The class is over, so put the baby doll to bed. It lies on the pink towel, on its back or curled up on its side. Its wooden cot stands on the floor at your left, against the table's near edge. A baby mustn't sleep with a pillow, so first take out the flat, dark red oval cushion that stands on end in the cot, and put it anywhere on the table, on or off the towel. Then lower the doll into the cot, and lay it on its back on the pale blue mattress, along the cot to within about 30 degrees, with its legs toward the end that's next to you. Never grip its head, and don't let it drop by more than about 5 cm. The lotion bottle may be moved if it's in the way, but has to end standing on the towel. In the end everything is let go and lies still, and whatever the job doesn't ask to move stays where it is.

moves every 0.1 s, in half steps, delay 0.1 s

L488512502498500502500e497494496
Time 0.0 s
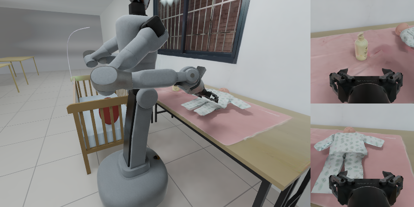C522 R583574454561558554565503424102e449533394 L505571605580558518522500402102e373523536

L455542508495496505500e490476483
L401584516491492511500e479448465
L340622514488488518500e471422451
L283638505487486524500e470400442
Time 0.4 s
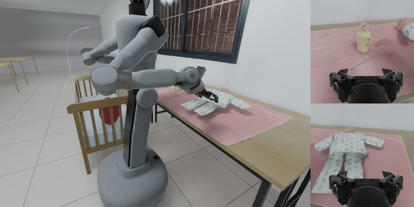C522 R583574454561558554565503424102e449533394 L493582606577562517524497403102e370516532

L228636487488484530500e475382439
L186614464488486534500e484370440
L294564472491490523500e493420465
L287540461493490525500e500420468
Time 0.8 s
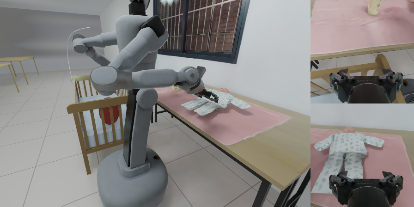C522 R583574454561558554565503424102e449533394 L443604602563576518533495406102e366494521

L242514432496496527500e505396463
L283514445494492527500e506418471
L311488445495494523500e511430478
L311464431495500521500e515424478
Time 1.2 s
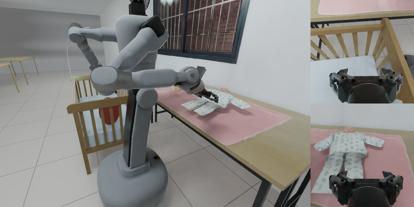C522 R583574454561558554565503424102e449533394 L403607592550585517536498407102e367478515

L281458421494494529500e519418475
L370468453496496519500e514450486
L451486478499498506500e505482495
L489496495
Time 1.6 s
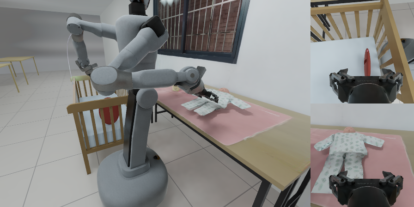C522 R583574454561558554565503424102e449533394 L372601580538591516538500407102e370467511

hold
hold
hold
hold
L505516495498500500474
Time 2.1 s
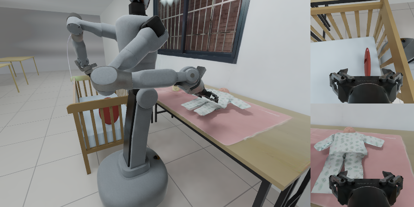C522 R583574454561558554565503424102e449533394 L371600580538591516538501407102e370467511

L515534492498500500474
L529554492500500500481
L535564493500500500495
L534554495
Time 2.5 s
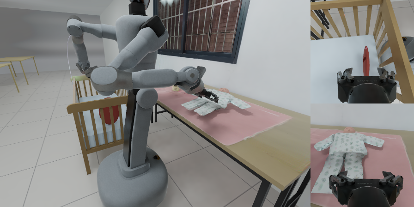C522 R583574454561558554565503424102e449533394 L374608578537592516538500408077e369470511

L533554502
L529556506
L529554504e488524530
L514530502e488502532
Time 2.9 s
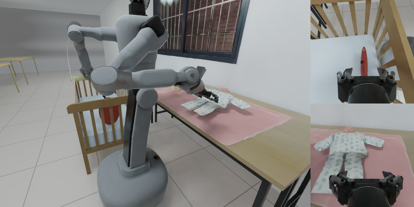C522 R583574454561558554565503424102e449533394 L379618578537591515538500408077e368478512

L510524503
L506526503
L513528506
L511522507e492504527
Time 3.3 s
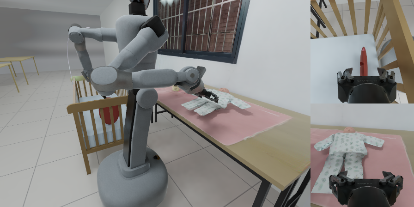C522 R583574454561558554565503424102e449533394 L382623578537591515538500408077e366480516

L509518505e492498531
L506514501
L502512500
L505512505
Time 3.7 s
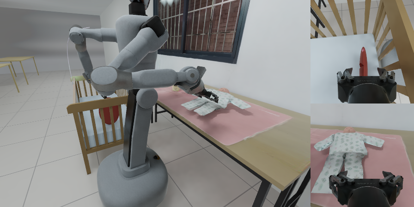C522 R583574454561558554565503424102e449533394 L383627579537591515538500408077e365481521

L507514505e495502521
L507514505e493498525
L505508503500500500460
L500502500500500500460
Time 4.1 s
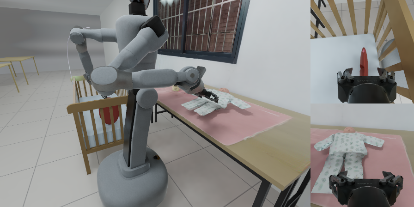C522 R583574454561558554565503424102e449533394 L384630580538591516538500408072e364481523

L500500502500500500460
L500500502500500500460
L500500502500500500464
L500500500500500500471
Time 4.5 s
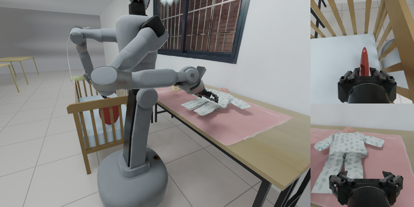C522 R583574454561558554565503424102e449533394 L384630580538591516538500408029e364481524

L500500500500500500473
L500500500500500500474
L500500500500500500474
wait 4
L501478510500502502490
L500456518
L505422540502508502490
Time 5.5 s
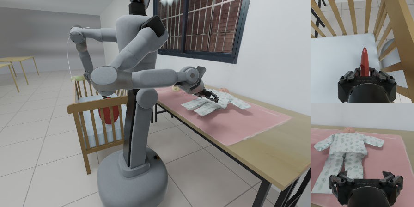C522 R583574454561558554565503424102e449533394 L384627580537592515538500408026e364479524

L511402551502512502490
L512400571506514501490
L515410579508514501490e505472495
L514418587510516503490e502496488
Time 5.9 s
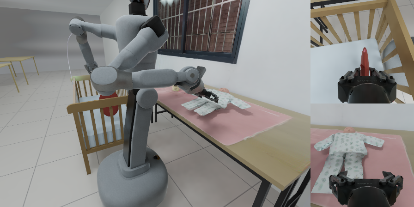C522 R583574454561558554565503424102e449533394 L384609591536592515531503405027e365467527

L513422595513514504490
L513424597513514504490
L513422593511516505490e497510508
L510422591511516505490e494528503
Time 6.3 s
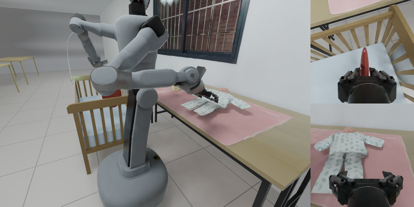C522 R583574454561558554565503424102e449533394 L386594610535592518521510403027e365464529

L511422597514514502490
L505424598513514504490
L505424596511514505490e492524531
L505424594511514505490e492538529
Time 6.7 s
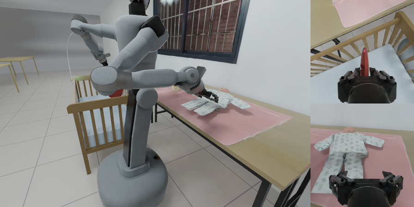C522 R583574454561558554565503424102e449533394 L388579628535591520510518402028e364467534

L507422598514512502490
L505422598515514504490
L503424594513514504490e495528553
L511424595513514504490e495544551
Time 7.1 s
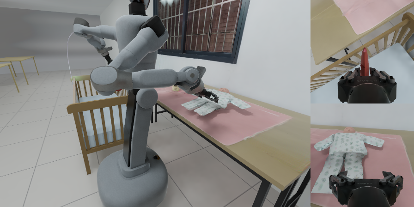C522 R583574454561558554565503424102e449533394 L390564647535591524500526403029e363470542

L522424600518514502490
L533442580520516499490
L536460560518514500490e500550526
L542468553518514500490e501564522
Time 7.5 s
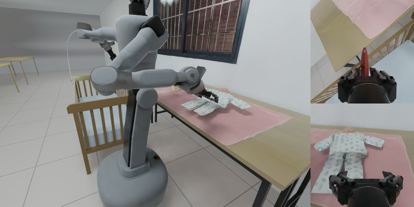C522 R583574454561558554565503424102e449533394 L395551663536588530489536408029e363476551

L535474536514510496490
L543490520516510496490
L559498518520512495490
L573500516520516495490e503560494
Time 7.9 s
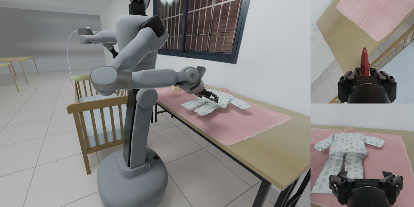C522 R583574454561558554565503424102e449533394 L403548671540584537483547413029e363485553

L572506512520516495490e505564495
L576510512521516491490
L578514510519516491490
L551508505514510496490
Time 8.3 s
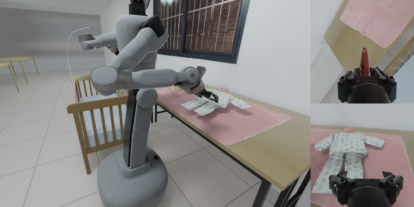C522 R583574454561558554565503424102e449533394 L417550674548576544476559423029e364495552

L551510505514508496490
L562516510515510494490
L576522508515514492490
L553512507511510494490
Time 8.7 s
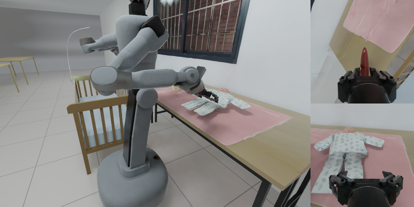C522 R583574454561558554565503424102e449533394 L426553675552571547473566430029e365501552

L553514507511510494490
L562520512513510494490
L576526508513512492490
L553514505509510495490
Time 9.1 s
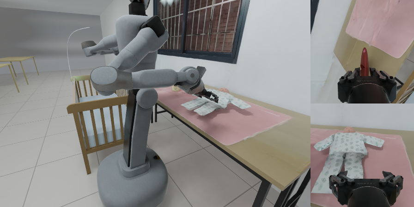C522 R583574454561558554565503424102e449533394 L437557678558565549471573438029e366507554

L551516505509508495490
L560522512513510492490
L574530508513512490490
L548520510509506495490e510518515
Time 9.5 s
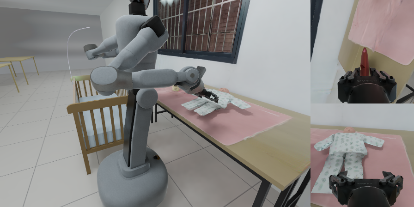C522 R583574454561558554565503424102e449533394 L450563679565558550470579447029e369513556

L544522508509506495490e510518513
L552530511513508492490
L560538508513508490490
L544526508509506493490
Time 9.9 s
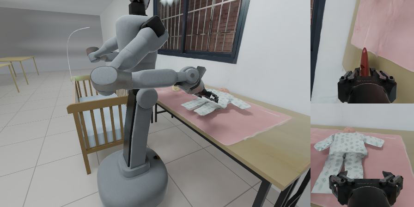C522 R583574454561558554565503424102e449533394 L459568681569552551471584454029e372518559

L533524508507504495490
L527524508507502495490
L527524504505502495490
L521518505505502495490
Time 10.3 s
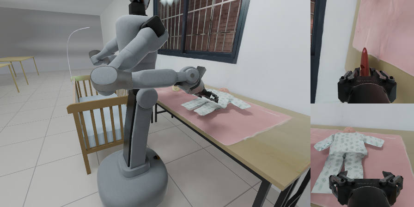C522 R583574454561558554565503424102e449533394 L467575682573546551473588461029e375524561

L517514504505502495490
L513510504e503502506
L510508503504500497490e499496506
L508508503
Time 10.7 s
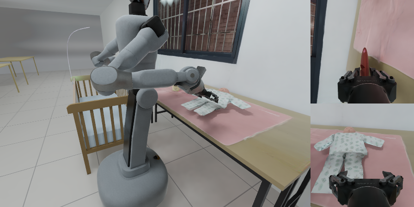C522 R583574454561558554565503424102e449533394 L470578683574542552474590464029e377527562

L508510501
L508508503502500498490
L508510503
L504508501
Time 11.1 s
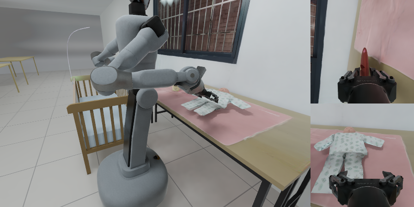C522 R583574454561558554565503424102e449533394 L472579683575541552475590465029e377527563

L502504500
hold
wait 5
L500514498502500500540
L500524498502500500540
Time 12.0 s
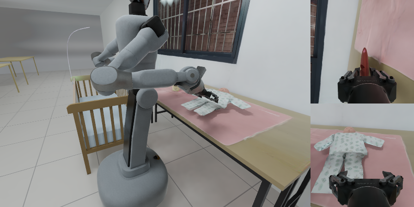C522 R583574454561558554565503424102e449533394 L473580684575540552475591466031e378528563

L498538500500500498540
L499540504500500498524
L499548504500500500510e508504513
L499548504e506502515
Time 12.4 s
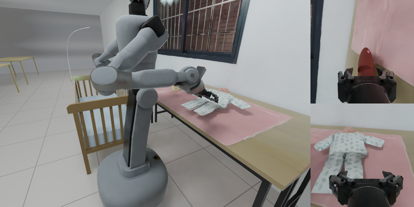C522 R583574454561558554565503424102e449533394 L473588683575541552475590466074e380530563

L490548499
L483550494
L461528479
L445508465
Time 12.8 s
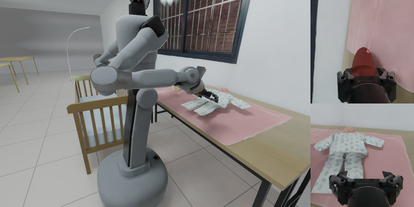C522 R583574454561558554565503424102e449533394 L470598681575541552474590466076e380530564

L437496464e465458468
L448468461498498502500e454434472
L451446454493500509500
L479410465492502513526
